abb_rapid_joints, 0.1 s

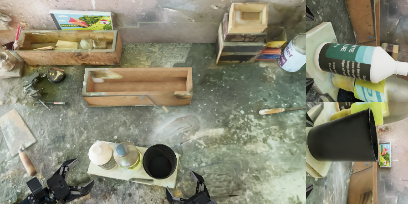R joints 53 -21 21 -130 0 -3 3, 232 -51 49, 81 53 -24, 52 -85 -10, 89. L joints 51 26 19 -118 25 -5 -50, 260 257 49, 64 -73 -25, -73 -68 10, 89. Camera 149 -1 891, 39 4 -92, 1 -100 -4
T_ROB_R: MoveAbsJ [52.9,-21.2,20.8,-129.6,0.4,-3.0,2.7], vmax, fine, tool0;
T_ROB_R: g_MoveTo 89.2;
T_ROB_L: MoveAbsJ [51.0,25.7,19.1,-117.7,24.7,-5.2,-50.0], vmax, fine, tool0;
T_ROB_L: g_MoveTo 88.9;

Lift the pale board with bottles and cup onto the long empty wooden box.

T_ROB_R: MoveAbsJ [53.0,-20.7,22.1,-129.0,1.5,-3.5,2.2], vmax, fine, tool0;
T_ROB_R: g_MoveTo 88.2;
T_ROB_L: MoveAbsJ [50.8,25.6,18.6,-117.5,24.4,-5.5,-50.0], vmax, fine, tool0;
T_ROB_L: g_MoveTo 88.3;
